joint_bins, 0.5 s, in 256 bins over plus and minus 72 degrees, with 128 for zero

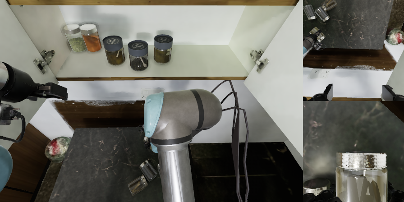R joints 99 -39 115 -166 -90 -212, 495 -30 140, -1 0 -100, 65 -76 -1, 80. L joints 72 -127 111 -103 -81 -16, 375 299 785, 50 0 -87, -1 100 -1, 87. Camera 77 -2 1115, 65 -2 -76, -2 -100 1

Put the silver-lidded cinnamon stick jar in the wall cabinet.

124 104 137 143 128 129 176 128 128 128 128 128 128 255
